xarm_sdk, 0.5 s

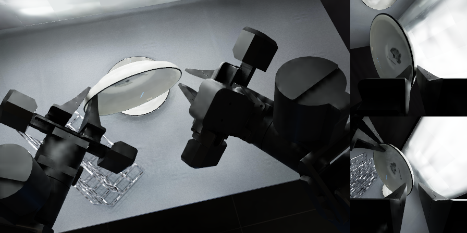R 351 -68 364, 78 52 -36, 62 -55 55, 19. L 377 81 327, 88 -43 -22, 48 74 47, 5. Camera 155 -1 753, 35 -8 -93, -22 -98 0
right.set_servo_cartesian([350.6, -67.8, 364.0, 123.2, -48.8, 97.4])
right.set_gripper_position(191)
left.set_servo_cartesian([376.8, 81.0, 327.2, 115.7, 58.8, 86.4])
left.set_gripper_position(52)

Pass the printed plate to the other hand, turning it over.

right.set_servo_cartesian([345.0, -78.3, 358.3, 152.6, -60.4, 62.8])
right.set_gripper_position(195)
left.set_servo_cartesian([390.4, 99.5, 345.1, 105.0, 39.1, 77.7])
left.set_gripper_position(0)
